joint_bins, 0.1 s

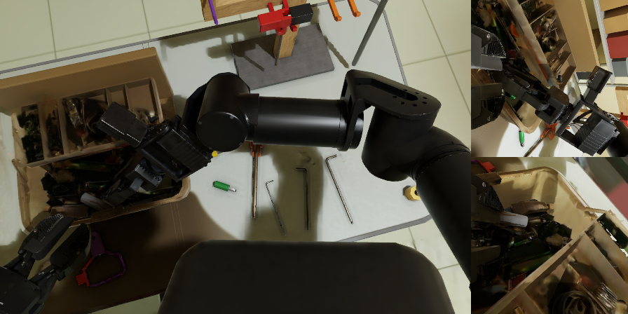R joints -58 -9 81 -85 -89 43 -12, 327 251 36, -1 74 -68, 79 -41 -46, 31. L joints -64 127 -118 -139 47 -18 -12, 245 295 148, 67 -53 -52, -62 -78 0, 18. Camera 156 24 780, 23 -5 -97, -23 -97 0

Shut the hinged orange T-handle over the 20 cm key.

128 128 128 128 128 128 128 98 128 128 128 128 128 128 128 56
